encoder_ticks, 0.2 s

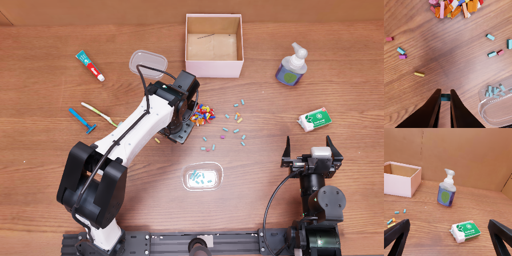R joints -3 1 0 -5 2 -12, 242 -269 178, 99 -9 -10, -7 -98 21, 91. L joints -29 108 79 -62 0 1, 296 81 92, 0 0 -100, -50 -86 0, 12. Camera 24 31 909, 34 0 -94, -2 -100 0
2017,2059,2047,1995,2068,1913,91,1715,3272,2951,1339,2050,2054,12

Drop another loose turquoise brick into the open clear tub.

2017,2059,2047,1995,2068,1913,91,1658,3239,2910,1347,2050,1926,9
